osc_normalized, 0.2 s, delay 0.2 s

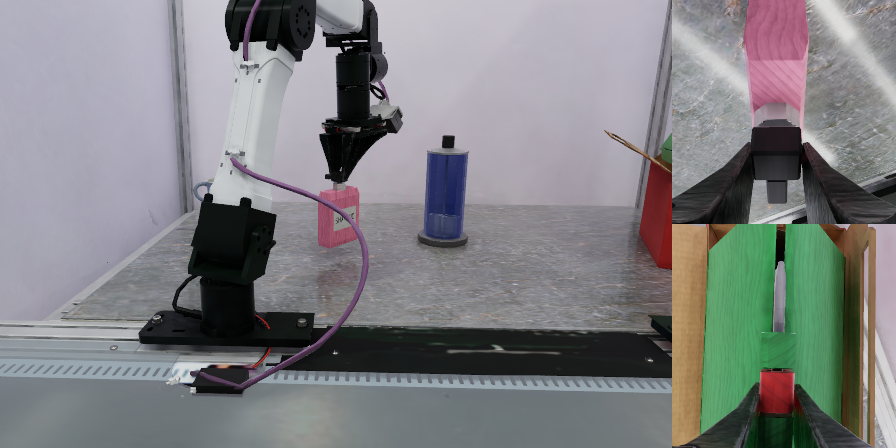R 355 -451 306, 69 -29 -67, -38 -92 1, 14. L 325 181 153, 6 -3 -100, -64 -77 -2, 22. Camera -551 157 300, 96 4 -26, 4 -100 0

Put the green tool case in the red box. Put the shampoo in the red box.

[0.000, 0.000, 0.000, 0.000, -0.007, -0.003, 1.00, -0.008, 0.001, -0.037, 0.000, 0.000, 0.000, 0.99]
